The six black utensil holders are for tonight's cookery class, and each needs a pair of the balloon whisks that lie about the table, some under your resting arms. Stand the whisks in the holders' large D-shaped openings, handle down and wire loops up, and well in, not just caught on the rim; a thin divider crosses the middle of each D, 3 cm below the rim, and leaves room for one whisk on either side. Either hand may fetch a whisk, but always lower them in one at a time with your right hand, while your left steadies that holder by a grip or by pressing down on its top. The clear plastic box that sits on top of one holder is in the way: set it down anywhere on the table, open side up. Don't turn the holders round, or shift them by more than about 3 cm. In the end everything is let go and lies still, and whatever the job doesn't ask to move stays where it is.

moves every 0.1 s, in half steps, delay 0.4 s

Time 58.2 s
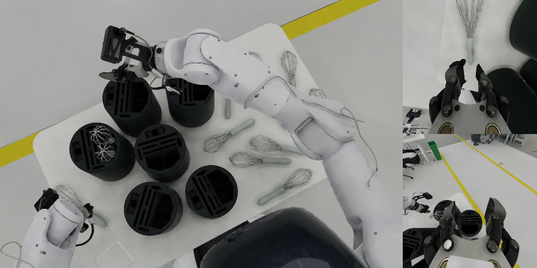C578 R442694337407534513514500599067e569692293 L411785247494600505563500578022e410689172

R499488513 L502518501
R498492508 L503512499
R498494504 L501506498
R500496500
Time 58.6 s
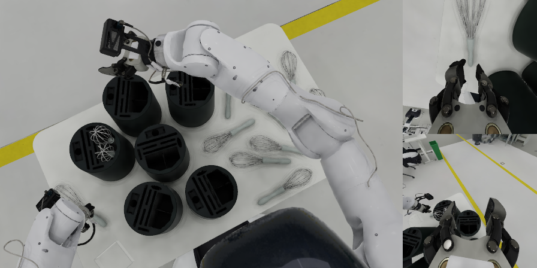C578 R442693339407534511512501599067e567690293 L410788247494600505562500578022e410690172

hold
hold
hold
hold
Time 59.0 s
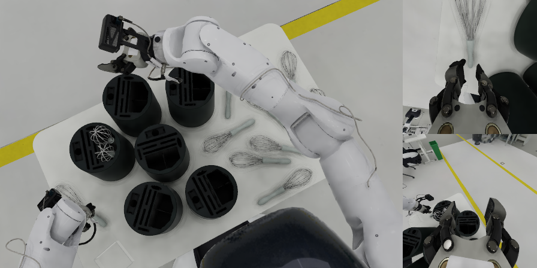C578 R442692340407534511512501599067e566689294 L410790247494600504562500578022e411692173

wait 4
R500500500501500498517 L500520500500502500516
R500500500501500498517 L500542500500502500516
R500498500500500500511 L502532496500500500511
L501526498
L497528503
L499530502
L498524499
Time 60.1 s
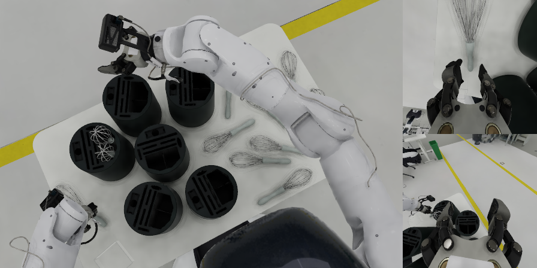C578 R442692340407534511512501599083e566689294 L411795247494600504563500577037e412694174

L498520499
L497516501
L499516502
L499514502
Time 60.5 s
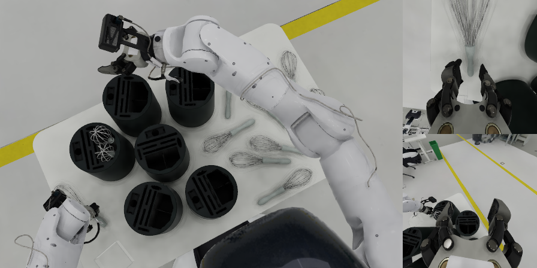C578 R442692340407534511512501599083e566689294 L410801247495600505563500577037e413697176

L498514499
L497512501
L500506500
L500502500
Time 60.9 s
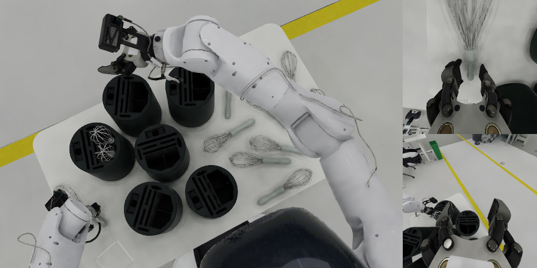C578 R442692340407534511512501599083e566689294 L410804247495600505563500578037e414698177

hold
hold
hold
L499500502500500500462
